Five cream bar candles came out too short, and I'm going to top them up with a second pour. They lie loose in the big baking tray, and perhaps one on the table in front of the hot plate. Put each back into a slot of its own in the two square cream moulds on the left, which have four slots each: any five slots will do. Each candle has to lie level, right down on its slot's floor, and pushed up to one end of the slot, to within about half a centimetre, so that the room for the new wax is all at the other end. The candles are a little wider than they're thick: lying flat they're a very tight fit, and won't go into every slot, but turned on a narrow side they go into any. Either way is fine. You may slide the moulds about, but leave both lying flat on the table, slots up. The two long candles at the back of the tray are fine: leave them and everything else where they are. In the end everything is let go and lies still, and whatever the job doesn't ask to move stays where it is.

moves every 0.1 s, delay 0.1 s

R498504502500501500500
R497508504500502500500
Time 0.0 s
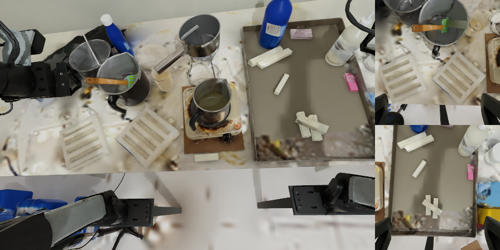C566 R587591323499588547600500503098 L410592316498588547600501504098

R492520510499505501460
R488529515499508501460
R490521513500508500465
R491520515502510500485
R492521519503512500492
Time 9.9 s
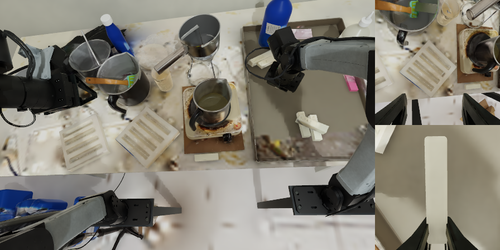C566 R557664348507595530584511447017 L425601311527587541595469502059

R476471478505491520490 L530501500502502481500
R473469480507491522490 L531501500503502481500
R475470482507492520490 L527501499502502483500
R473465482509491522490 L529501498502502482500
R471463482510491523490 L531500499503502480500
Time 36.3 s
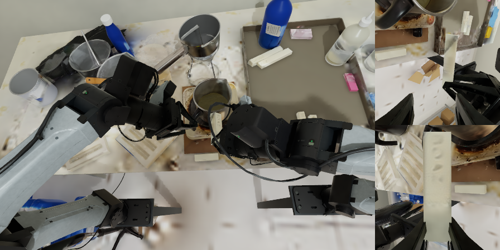C566 R500631289441575530577563495023 L485622297566575503575434507045

R480471514507507510490 L513480526516501494500
R483472514507506510490 L511481525515500494500
R486473513508505509490 L510482525515500495500
R489474513508505509490 L508481525515499495500
R489474512508504508490 L508481525515499495500
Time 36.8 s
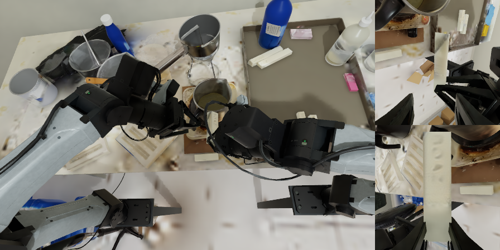C566 R497630289440574531576564493023 L486621297567574502574433506045

R489474512507504508490 L507482525515499496500
R490475512507504508490 L507482525515499496500
R491477511507503508490 L506483524514499496500
R494485507505502505490 L505485520512499497500
R497491504503501503490 L504491515509499498500
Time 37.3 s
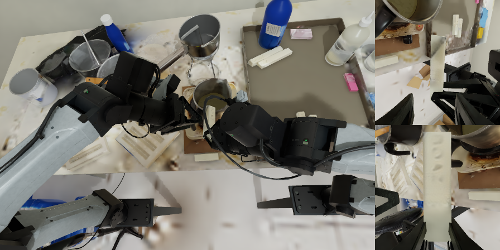C566 R495626292437569537572569494023 L488618300570571508572430500045

R499494501 L502495509506499499500
R500496500 L501498505
R501498499
R501498499
hold
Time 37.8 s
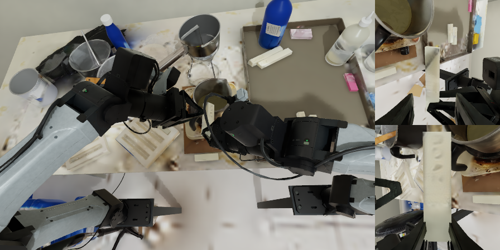C566 R494624293436567538571570495023 L489617303570570513571430496045

L499501498
L499501498
L499501498
L500501498
L500501498
L499501498
L499501498
L499501498
L499501498
L499501498
L499501498
L502505499
L504509499
L508514501
L511514503500500500500
L512514505
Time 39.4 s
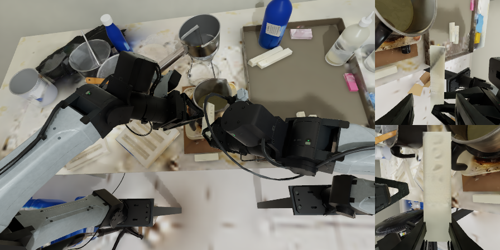C566 R494624292436567538571570495023 L490619302570570512571430496045

L510513507
L509513507
L509511506
L510510505
L509510505
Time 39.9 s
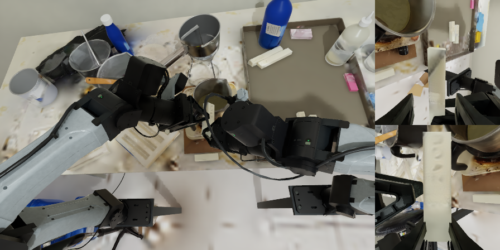C566 R494624292436567538571570495023 L493622302571570512571429495045

L508508505
L507506505
L505505505
L504504505
L503504505
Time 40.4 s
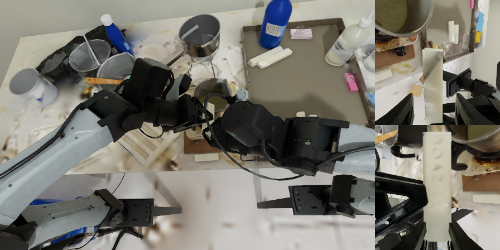C566 R494624292436567538571570495023 L494623302571570512571429496045

L503504505
L503504505
L503504505
L502503504
L501501503
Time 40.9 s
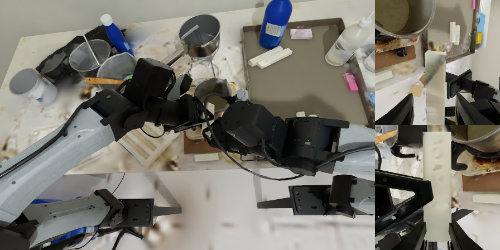C566 R494624292436567538571570495023 L495624303570571512571430497045

L501499502
L501499501
hold
hold
hold
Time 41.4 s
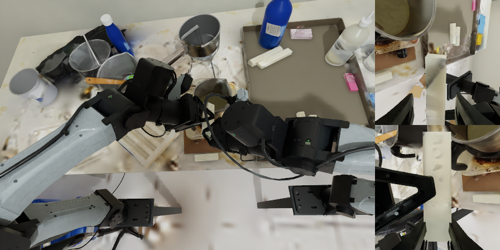C566 R494624292436567538571570495023 L495624304570570513571430497045

L500499500501501500463
L500499500501501500463
L500499500501501500480
L499500500501500501490
L499500501501500501490
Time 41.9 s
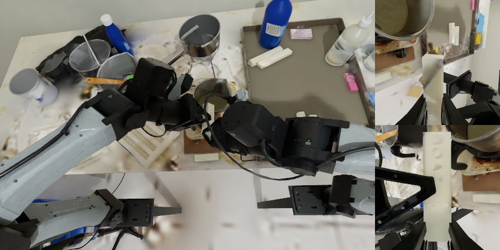C566 R494624292436567538571570495023 L495624303570570512571429497018

L499500501501500501490
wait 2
R500501500500501500520
R500500501500501500520
R500500501500501500515
L501498499
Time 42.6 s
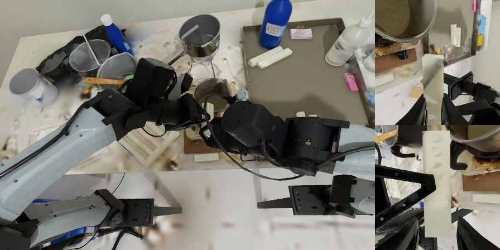C566 R494624292436567538571570495042 L495625304569571514572431496018

L501498498
L501498499
R502500499 L501498499
R504498497 L501498499
R509492494 L501498499
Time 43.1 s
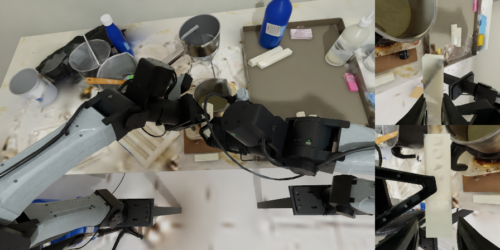C566 R494623293436567538571570495042 L495625304569571514572431496018

R515488491499500499500 L501499499
R524488489499499496500 L499497499
R532492490499499493500 L497495499
R541506494498499489500 L492492500499499500490
R547517498498499486500 L488489500
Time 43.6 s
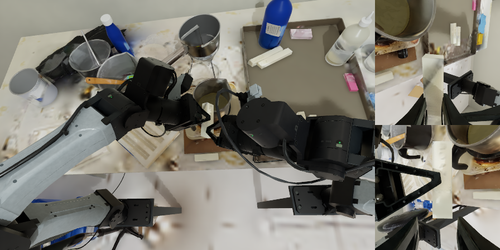C566 R502616290435566539570571496042 L495624303569571512572431496018

R543523500497499486500 L487488500499498501490
R543532499496497484500 L483490501499497502490
R544539498496496483500 L480493500499495504490
R547541499495495482500 L476496501499494505490
R536534496495495486500 L480498501500495504490
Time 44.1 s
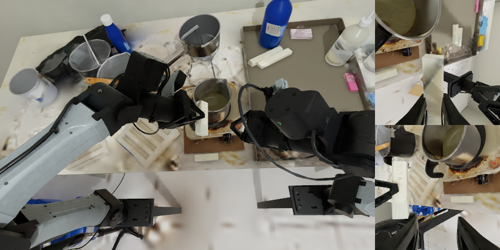C566 R518620294445573542578562494042 L490622304567573513574432501018

R534531495495494486500 L478504503499493506490
R536533495495494486500 L475509505499491508490
R543536497495495485500 L471514507498488510490
R535531494495495487500 L475512505499490509490
R533530493495493488500 L474516504497489510490
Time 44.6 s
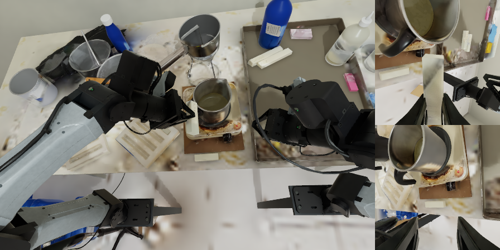C566 R532627297455579542585552492042 L483624306560578516578438508018

R535531494494493487500 L471520504496487511490
R542534496494494486500 L467524505495485512490
R532529492494494489500 L471523502495487510490
R530529491494492489500 L471525501495487511490
R532529492494492489500 L469527501494486512490
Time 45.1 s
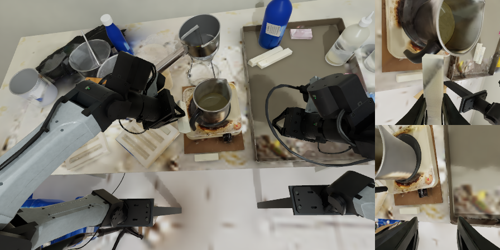C566 R544633300465584542591541493042 L476628309551584521582446519018

R539533494493494488500 L465529503494485513490
R529528491493494490500 L470525501494487511490
R527527490493492491500 L470527501493487512490
R529527492494491491500 L469530500493486513490
R537531494493493490500 L465533501492484514490
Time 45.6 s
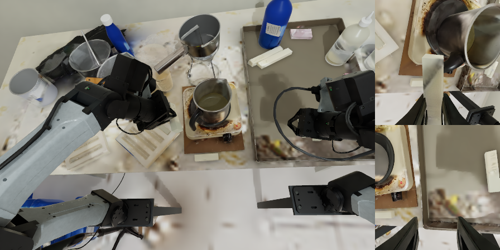C566 R558640302476588541595530492042 L468633311540589523583454531018

R526528492493493492500 L469529499493487512490
R523527492493492493500 L469528500493487512490
R525527495494492493500 L468528500493486513490
R534529498494494492500 L464532500492484514490
R523525496495493494500 L469528497493487513490
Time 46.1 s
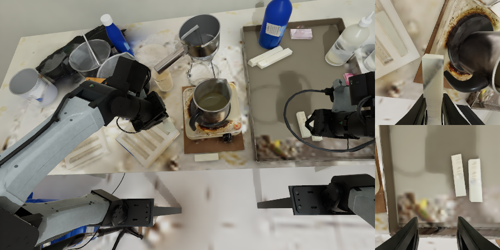C566 R573647304488592537598517491042 L460640314527594523582465545018

R520527497496492494500 L467528497493486513490
R521531498497492493500 L464529498493485514490
R525535498496495493500 L462530498492484515490
R521538497496495493500 L459536498492482517490
R514537499498495493500 L461536498492482517490
